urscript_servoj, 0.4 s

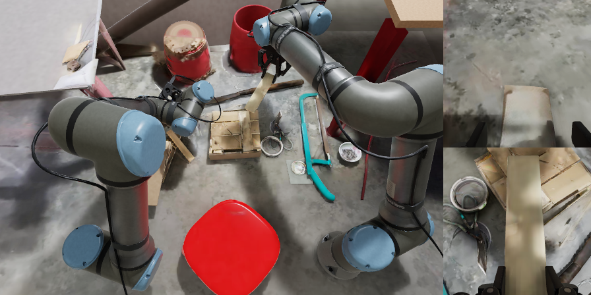R joints -66 -124 -67 -93 106 -128, 626 -169 192, -32 19 -93, 50 87 1, 43. L joints -107 -119 -110 -39 131 -87, 553 261 50, 23 63 -74, 94 -35 0, 85. Camera -96 3 999, 46 1 -89, 1 -100 -1
servoj([-1.1472, -2.1559, -1.1612, -1.6190, 1.8529, -2.2302]) # right
rq_move(130) # right
servoj([-1.8686, -2.0815, -1.9284, -0.6820, 2.2787, -1.5210]) # left
rq_move(8) # left

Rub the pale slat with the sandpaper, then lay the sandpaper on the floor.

rq_move(246) # right
servoj([-1.8867, -2.0039, -1.9979, -0.6481, 2.2753, -1.4584]) # left
